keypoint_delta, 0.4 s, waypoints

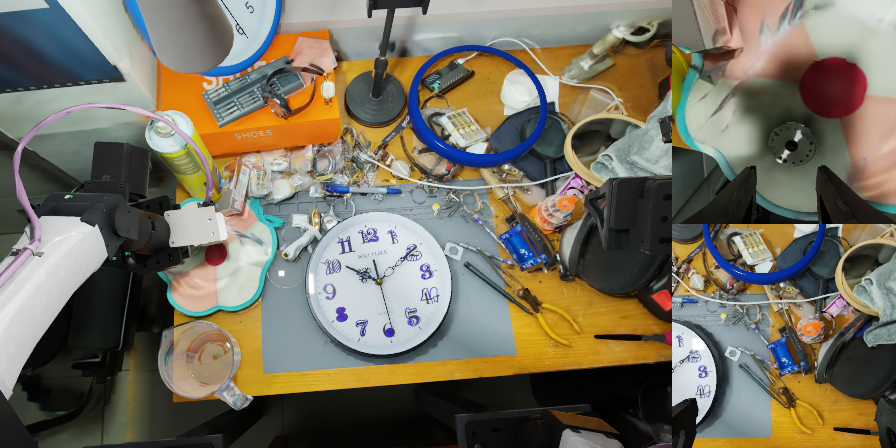R 319 449 156, -4 88 48, 100 1 7, 90. L -247 705 175, 11 98 15, 24 12 -96, 30. Camera 760, 0 96 28, 100 0 0

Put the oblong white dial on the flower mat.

R500500500 L559459509484501479494504491
